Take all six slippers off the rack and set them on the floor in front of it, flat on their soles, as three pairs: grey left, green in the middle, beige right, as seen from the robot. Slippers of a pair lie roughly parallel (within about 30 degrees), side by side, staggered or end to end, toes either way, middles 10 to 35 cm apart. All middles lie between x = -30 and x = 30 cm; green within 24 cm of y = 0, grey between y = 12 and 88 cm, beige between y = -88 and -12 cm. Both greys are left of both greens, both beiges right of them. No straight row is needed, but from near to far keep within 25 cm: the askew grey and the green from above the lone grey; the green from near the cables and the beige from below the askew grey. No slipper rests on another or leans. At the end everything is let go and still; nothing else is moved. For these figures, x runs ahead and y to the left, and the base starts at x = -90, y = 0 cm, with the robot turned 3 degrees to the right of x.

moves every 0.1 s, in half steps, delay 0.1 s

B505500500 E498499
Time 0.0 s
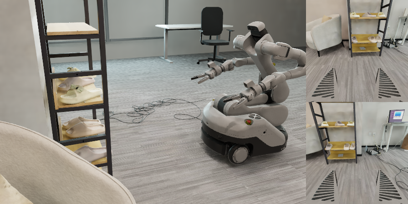C520 R587653796410533472470500595119e748606823 L626661676412540475473501596119e782603718 E500530

B510501500
B515501501
B519501501
B521501501
B522501501
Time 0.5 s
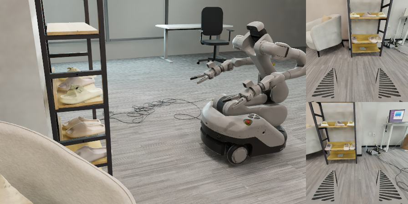C520 R585653796410533472470500595119e746606823 L624662675412540475473501596119e780603717 E500530

B523502501
B523502501
B523502501
B523502501
B523503501
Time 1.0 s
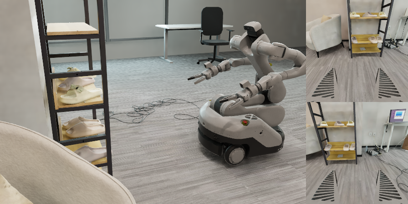C520 R579653794410533472470500595119e740606821 L618662673412540475473501596119e774603716 E500530

B523503501
B523503501
B523503501
B522503502
B522503502
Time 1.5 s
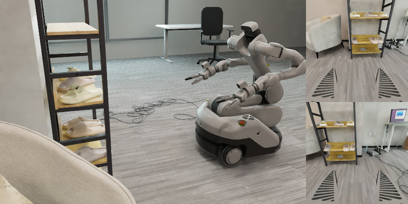C520 R573653792410533472470500595119e734606819 L612662671412540475473501596119e768603714 E500530

B522503501
B523503501
B523503501
B523504501
B523504501
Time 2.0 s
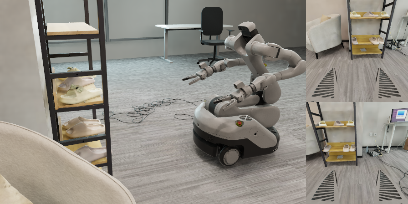C520 R567653789410533472470500595119e728606817 L607662669412540475473501596119e762603712 E500530

B523504501
B523503502
B523503502
B523503501
B523503501
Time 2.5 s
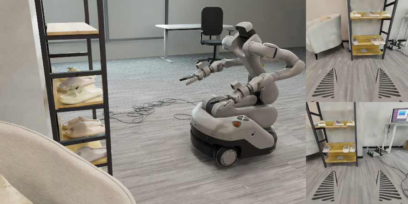C520 R561653787410533471470500595119e722606815 L601662667412540474473501596119e757603710 E500530

B523503501
B523503501
B523503502
B522504502
B522504502
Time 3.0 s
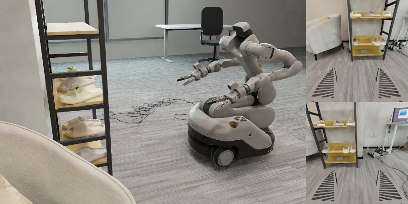C520 R555653785410533471469500595119e716606813 L595662665412540474472501596119e751603708 E500530

B522504501
B523503501
B523503501
B523503501
B523503501
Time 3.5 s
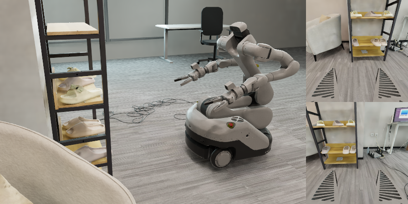C520 R549653782410533471469500595119e710606811 L590662662412540474472501596119e745603706 E500530

B523503501
B523503502
B523503502
B523503501
B523504501
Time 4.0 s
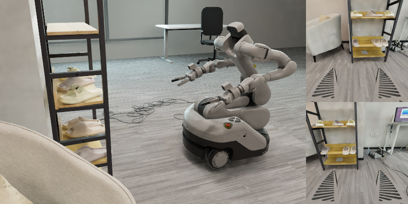C520 R543653780410533471469500595119e704606809 L584662660412540474472501596119e739603704 E500530

B523504501
B523504501
B523503501
B523503502
B522503502
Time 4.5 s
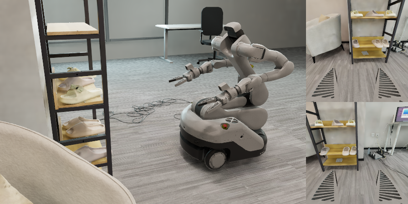C520 R537653778410533471469500595119e698606807 L579662658412540474472501596119e734603702 E500530

B522503502
B522503501
B523503501
B523503501
B523503501
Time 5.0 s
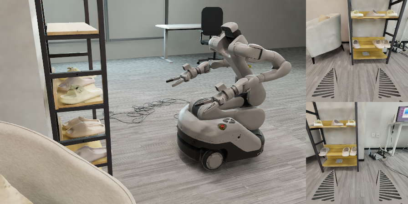C520 R531653775411533470469500595119e692606805 L573662656412540474472501596119e728603701 E500530

B523504501
B523504501
B523504501
B523503502
B523503502
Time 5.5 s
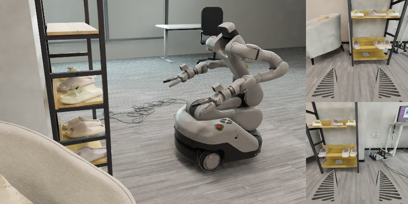C520 R525653773411533470468500595119e686606803 L567662653412540473471501596119e722603698 E500530

B523503502
B523503501
B523503501
B523503501
B523503501
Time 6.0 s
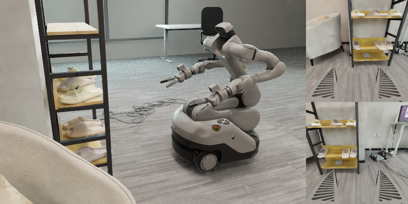C520 R520653770411533470468500595119e680606801 L562662651412540473471501596119e717603697 E500530

B523503501
B522504501
B522504501
B522504502
B523503502
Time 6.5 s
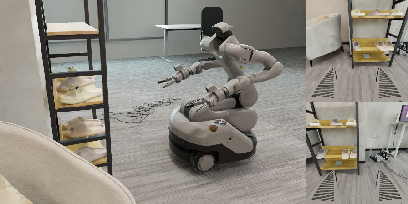C520 R514653768411533470468500595119e674606799 L556662649412540473471501596119e711603695 E500530

B523503501
B523503501
B523503501
B523503501
B523503502
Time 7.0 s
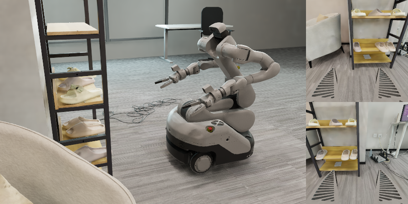C520 R508653766411533470468500595119e668606797 L550662646412540473471501596119e705603693 E500530

B523503502
B523503501
B523503501
B523503501
B523504501
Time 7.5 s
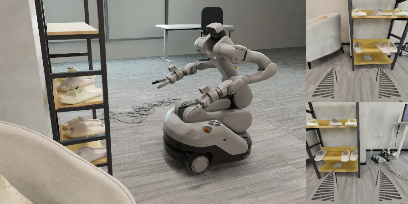C520 R502653763411533469468500595119e662606795 L545662644412540473471501596119e699603691 E500530

B523504501
B523504501
B523503502
B523503502
B522503501
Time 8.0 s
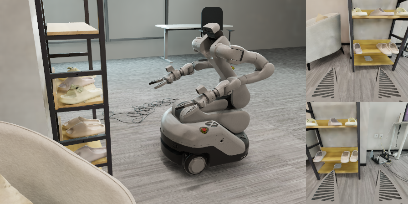C520 R496653761411533469467500595119e656606793 L539662641412540472470501595119e694603688 E500530

B522503501
B522503501
B523503501
B523503501
B523503502
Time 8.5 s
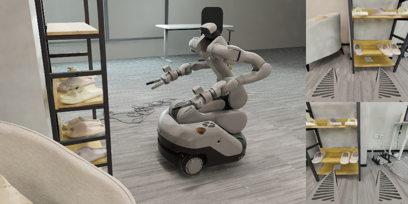C520 R490653758411533469467500594119e651606791 L534662639413540472470501595119e688603687 E500530

B523503502
B523503502
B523504501
B523504501
B523504501
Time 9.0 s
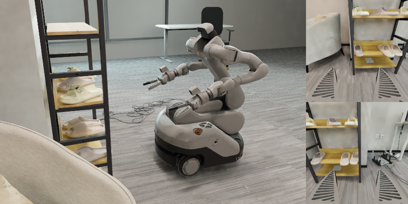C520 R484653756411533469467500594119e645606789 L528662637413540472470501595119e682603685 E500530

B523503501
B523503501
B523503501
B523503502
B523503502
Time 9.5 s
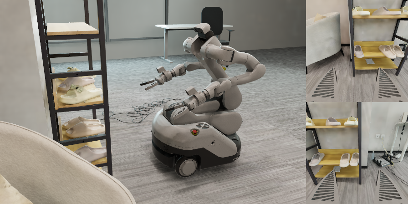C520 R478653753411533469467500594119e639606787 L522662634413540472470501595119e677603682 E500530

B523503502
B522503501
B522503501
B522503501
B518503501
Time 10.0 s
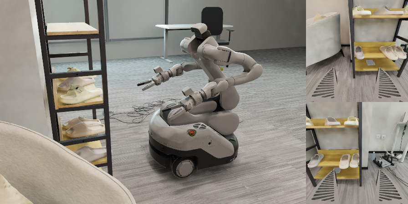C520 R473653751411533468467500594119e633606785 L517662632413540472469501595119e671603681 E500530

B513503501
B508503501
B505503501
hold
hold
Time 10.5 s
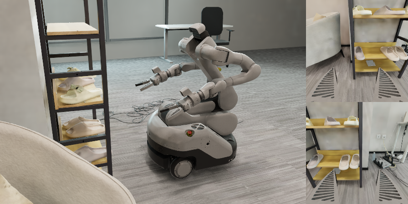C520 R470653749411533468466500594119e630606783 L514662631413540471469501595119e668603679 E500531

E499570
E500570
E500532
hold
hold
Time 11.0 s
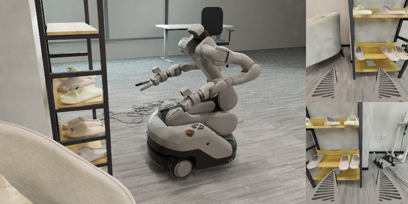C520 R470653749411533468466500594119e629608783 L514662631413540471469501595119e667604679 E500543

R486504493498498499500 L480502495503500499500
R472510484496496499500 L459506490505502498500
R457516472493496495500 L441504486504502499500
R447520465491496495500 L432502487504502499500
R440522458491494495500 L429504486505502498500
R439524456493494495500 L427504485505502498500
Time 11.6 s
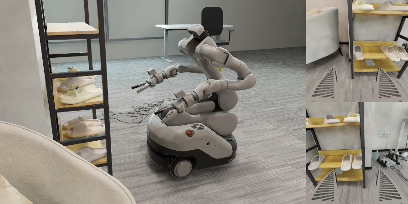C520 R461657744414535464464506593119e620622782 L504665628414544474470498595119e658621674 E500543

R437524451494496494500 L421504483505500498500
R436524446492496493500 L420508481506498496500
R435526444493496491492 L414510485506498494492
R434528441493496491492 L410510484506498494492
R432528439493498489483 L402512483506498494482
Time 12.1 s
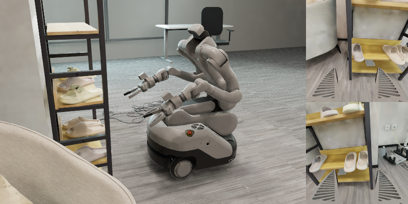C520 R447665732418540459461514591112e599642776 L486669625417551476469495595113e633643664 E500543

R431530436493498489488 L398514484506498494487
R429530431492496487481 L396516483506496494481
R427532428492496487488 L396516481505494491488
R426530426492496487480 L417512484505496493487
R426530426493496485488 L434506488503498497494e426502476
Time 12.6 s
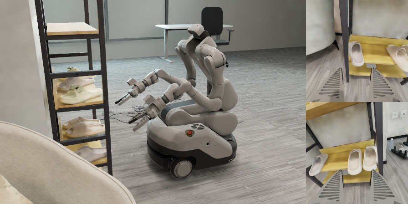C520 R431675716424547455461523589079e573652765 L463675621422558477466492594081e600654656 E500543

R424530425493496483480 L441510488504496495488
R425526423491496484488 L436514489505496493492
R429520429491496484481e394488463 L418520486505496491482
R433518437493496485489e398484471 L405524480503494491486
R435516450496496486491 L398520484505494493480
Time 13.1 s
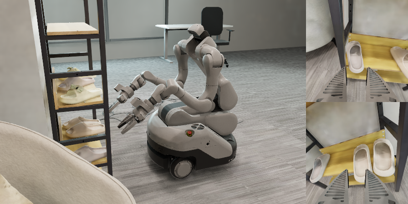C520 R414684698434555449462535586046e548651753 L446681618427564476462490592056e581652649 E500543

R439514451496496488500 L395516485506492496488
R442510453494496487500 L402514485506492496494
R447506452494494487500 L405512488506494496500
R449502457494494487500 L410512486503494497500
R450500461493494489500 L413510483503492499500
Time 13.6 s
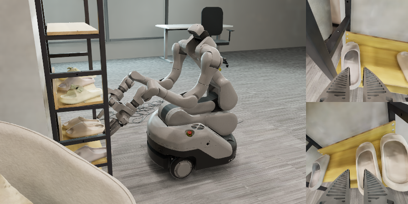C520 R401689687443560444464542583040e527645747 L423687615432569476456488589039e559645647 E500543

R457498470495496490500e432466502 L429508486503494499500
R461494478496498492500 L442504490502496501500e455464478
R470496494 L467500491e479478482
R486494497 L488498492
R495494496 L498498495
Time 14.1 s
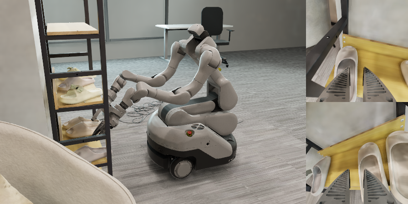C520 R393690682449563441465547581040e514638746 L410690613433570474453487587039e547637644 E500543

R497496497
R497496497
R499496497
R499496497
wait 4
R489518490 L491520497
R477538480499498502500 L483542494500502500500
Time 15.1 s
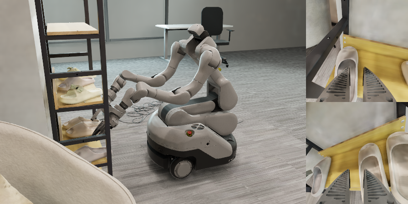C520 R393690681449562441464547581040e513637746 L410690612433570474453487587039e547636643 E500543

R470550477 L472554488
R465550479 L467552480
R466544476 L464544481
R468540476 L464538481
R475530481 L471528486
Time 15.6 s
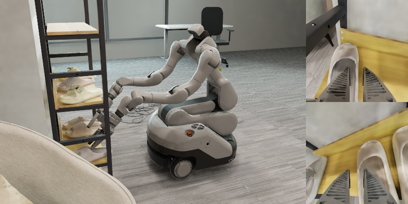C520 R386701674449562440464547580040e508632744 L402703610433570475453487587039e542631639 E500543

R480520485 L479518488
R491508490500500500460 L487506494500502500461
R497500497500500500460 L495498496500502500461
R500500500502500501480 L499496497500500500480
R500502500502500501494 L500500500500500500495
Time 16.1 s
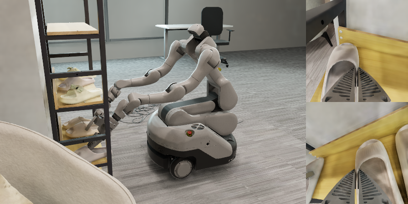C520 R383705672449562440464547580006e504628742 L399706608433570475454486588005e538626637 E500543

R500502500502500501495
hold
hold
R506492502 L505490504
R511482504 L510482508
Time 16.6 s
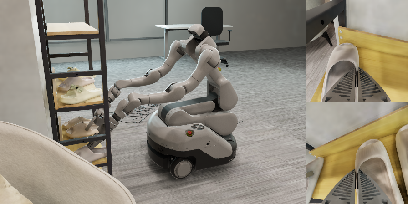C520 R383704672448562441463547581005e505628742 L399706608433570475454486588003e539627637 E500543

R533476509 L528472518
R550470515 L541468529
R560476516 L548474538
R562484517 L552482539
R543496511 L533494526
